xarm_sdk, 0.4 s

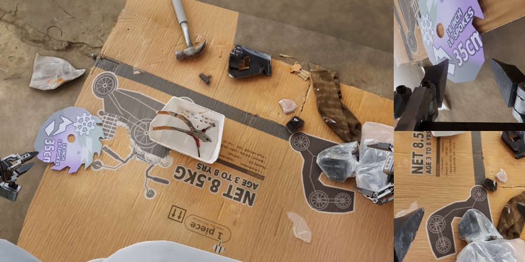R 426 -282 262, 24 60 -76, 97 -12 21, 100. L 276 554 55, 69 -31 -66, -57 34 -75, 46. Camera 97 22 1197, 32 9 -94, 26 -97 0
right.set_servo_cartesian([426.5, -282.1, 261.7, 164.6, -37.9, 92.7])
right.set_gripper_position(840)
left.set_servo_cartesian([275.9, 554.5, 55.0, -131.2, 3.2, -117.3])
left.set_gripper_position(388)

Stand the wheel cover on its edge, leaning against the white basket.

right.set_servo_cartesian([426.5, -282.0, 261.6, 164.6, -37.9, 92.7])
right.set_gripper_position(850)
left.set_servo_cartesian([286.5, 541.9, 34.9, -130.9, 2.8, -115.2])
left.set_gripper_position(384)
